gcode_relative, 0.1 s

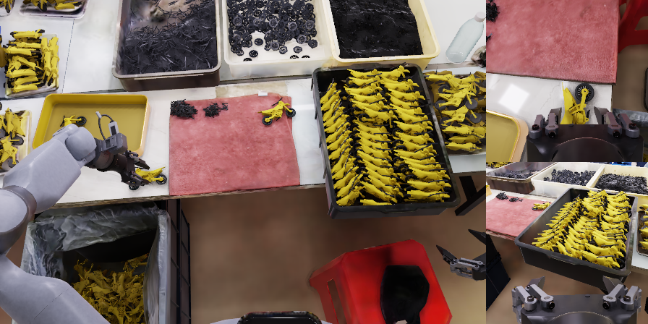R 295 -447 207, 74 31 -59, 39 -92 0, 90. L 564 324 34, 15 -39 -91, -98 -21 -7, 52. Camera 21 28 1145, 46 1 -89, -2 -100 -2

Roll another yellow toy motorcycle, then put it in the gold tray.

T2 G91 G1 X0.4 Y-1.1 Z-2.8 A0.0 B0.0 C0.0 S52.3
